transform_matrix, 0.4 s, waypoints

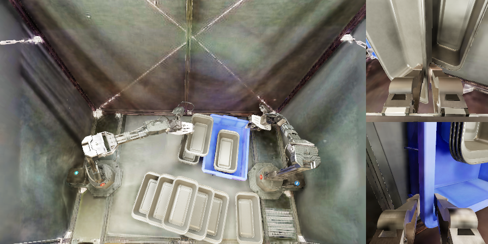R 306 -383 82, 14 48 -86, 14 85 50, 18. L 236 -22 163, 25 -55 -80, 18 84 -52, 4. Camera -237 15 1239, 44 0 -90, 2 -100 1
right matrix: -0.980 0.137 0.145 0.306 0.191 0.854 0.484 -0.383 -0.057 0.501 -0.863 0.082; gripper: 0.018
left matrix: -0.951 0.177 0.254 0.236 0.010 0.837 -0.547 -0.022 -0.309 -0.518 -0.798 0.163; gripper: 0.004

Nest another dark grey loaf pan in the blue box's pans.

right matrix: -0.980 0.136 0.148 0.307 0.191 0.858 0.477 -0.383 -0.062 0.496 -0.866 0.083; gripper: 0.000
left matrix: -0.945 0.211 0.251 0.188 0.039 0.832 -0.554 -0.145 -0.326 -0.513 -0.794 0.174; gripper: 0.000
